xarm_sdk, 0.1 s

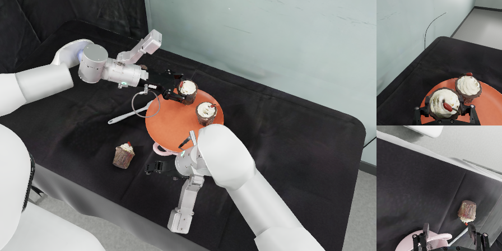R 336 -14 116, -2 50 -87, -41 79 46, 70. L 559 38 189, 45 -80 -40, -86 -50 2, 50. Camera 73 -227 871, 47 25 -84, 47 -88 0
right.set_servo_cartesian([336.4, -14.3, 116.1, 151.9, 10.8, -158.3])
right.set_gripper_position(835)
left.set_servo_cartesian([559.2, 38.2, 188.8, 177.4, -66.3, -57.5])
left.set_gripper_position(593)

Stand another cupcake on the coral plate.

right.set_servo_cartesian([331.2, -10.0, 114.1, 153.1, 12.3, -155.9])
right.set_gripper_position(850)
left.set_servo_cartesian([561.1, 37.3, 184.6, 176.5, -66.5, -56.4])
left.set_gripper_position(440)
